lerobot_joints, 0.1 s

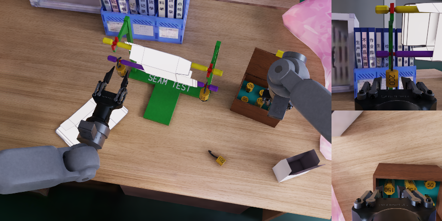R joints 36 63 -98 72 -15 33 -52, 620 -240 80, 19 -11 -98, 18 98 -7, 29. L joints 6 -25 79 -108 -60 -35 -52, 596 247 167, 100 -10 0, -10 -100 0, 44. Camera 92 -6 1163, 38 8 -92, 21 -98 0
{"right_j1.pos": 36.1, "right_j2.pos": 62.8, "right_j3.pos": -98.1, "right_j4.pos": 72.1, "right_j5.pos": -14.5, "right_j6.pos": 33.4, "right_j7.pos": -52.2, "right_grip.pos": 29, "left_j1.pos": 6.2, "left_j2.pos": -25.1, "left_j3.pos": 78.8, "left_j4.pos": -108.1, "left_j5.pos": -60.3, "left_j6.pos": -35.4, "left_j7.pos": -51.9, "left_grip.pos": 43}

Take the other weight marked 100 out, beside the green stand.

{"right_j1.pos": 36.3, "right_j2.pos": 62.7, "right_j3.pos": -98.1, "right_j4.pos": 72.3, "right_j5.pos": -14.4, "right_j6.pos": 33.3, "right_j7.pos": -52.3, "right_grip.pos": 37, "left_j1.pos": 6.2, "left_j2.pos": -25.1, "left_j3.pos": 78.8, "left_j4.pos": -108.1, "left_j5.pos": -60.3, "left_j6.pos": -35.4, "left_j7.pos": -51.9, "left_grip.pos": 43}
